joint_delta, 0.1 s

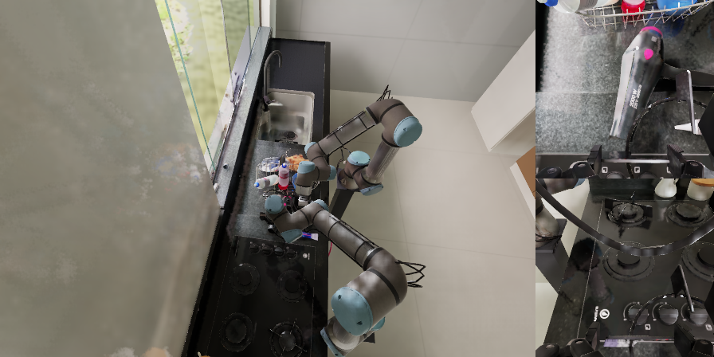R joints 113 -92 129 -145 -56 119, 309 42 433, 0 62 -79, 100 0 0, 77. L joints 40 -82 108 -126 -98 -141, 430 35 432, 0 -23 -97, -100 0 0, 68. Camera 383 614 1640, 8 -57 -82, -99 -14 0

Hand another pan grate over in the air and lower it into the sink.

R505507500490499505460 L500500500500500500460
